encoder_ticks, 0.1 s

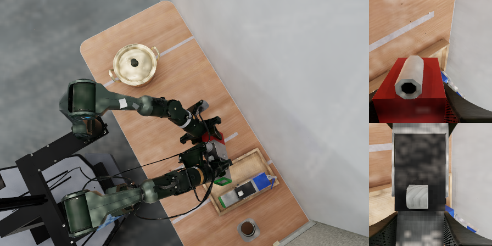R joints -13 76 -46 0 28 -96, 333 -222 158, 59 -12 -80, 79 -7 60, 42. L joints -28 103 -60 -77 23 -34, 371 -125 119, 43 -63 -65, 80 -6 60, 48. Camera 213 -201 1102, 10 18 -98, 87 -49 0
1895,2910,1521,2043,2361,954,42,1731,3220,1371,1169,2314,1665,48

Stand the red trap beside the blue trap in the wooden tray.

1898,2907,1523,2034,2357,962,0,1731,3220,1371,1169,2313,1665,10
